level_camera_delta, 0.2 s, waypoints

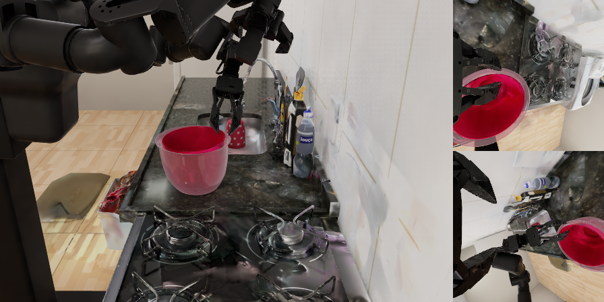R 83 204 1125, -1 56 83, -92 -33 21, 95. L -7 454 1146, -10 76 -64, -99 -15 -3, 28. Camera 747, 0 41 91, 100 0 0

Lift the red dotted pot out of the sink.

R489504507506500505500 L501490505500500500514
